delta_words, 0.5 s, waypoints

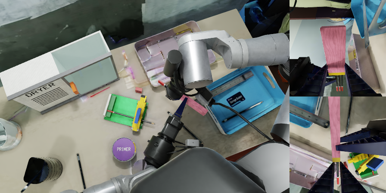R 109 813 227, 3 100 -2, -60 0 -80, 14. L 142 823 192, 52 0 85, 0 100 0, 40. Camera 982, 0 97 25, 100 0 0

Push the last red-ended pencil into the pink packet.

R left 47 up 20 away 15 tipaway 0 close 1 L right 0 close 40
